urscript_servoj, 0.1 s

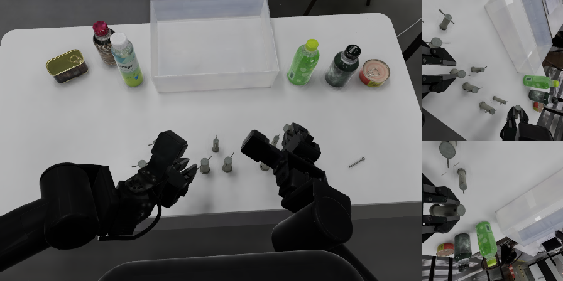R joints -1 -22 38 -115 44 65 15, 468 -186 99, 81 -11 -58, 47 -49 74, 20. L joints -24 51 -57 -127 69 41 35, 372 64 121, 55 -43 -72, -59 -80 2, 16. Camera 143 11 846, 38 0 -93, 1 -100 0
servoj([-0.0188, -0.3883, 0.6569, -2.0045, 0.7736, 1.1311, 0.2567]) # right
rq_move(208) # right
servoj([-0.4209, 0.8848, -0.9883, -2.2104, 1.2091, 0.7224, 0.6193]) # left
rq_move(218) # left

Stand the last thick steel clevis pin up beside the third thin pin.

servoj([0.1325, -0.2459, 0.4716, -2.0390, 0.6461, 1.0005, 0.0560]) # right
rq_move(255) # right
rq_move(215) # left
